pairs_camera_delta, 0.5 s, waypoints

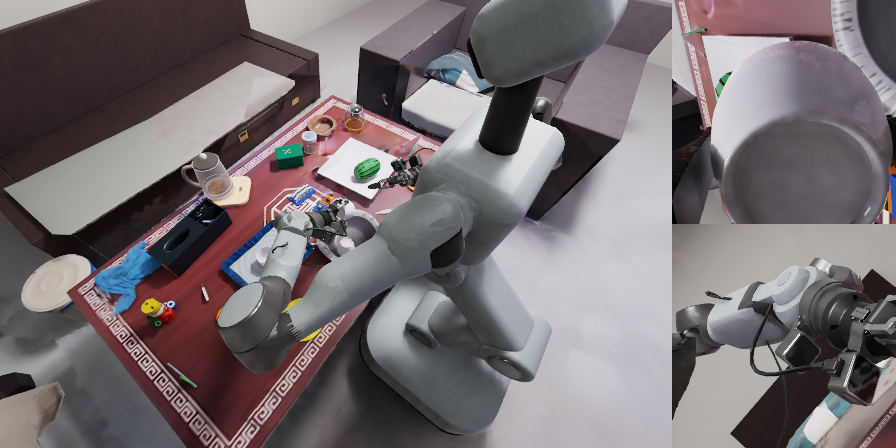R 137 -132 965, -80 23 -55, -54 11 83, 96. L 27 -52 1051, 46 -25 85, -37 82 44, 67. Camera 1035, 0 -56 -83

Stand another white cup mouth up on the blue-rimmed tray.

R: position x=-25 y=-7 z=+5 rotation rx=+3.4 ry=-2.0 rz=+1.6 grip=+3 | L: position x=-6 y=-34 z=-67 rotation rx=+23.3 ry=+12.5 rz=-20.1 grip=-11
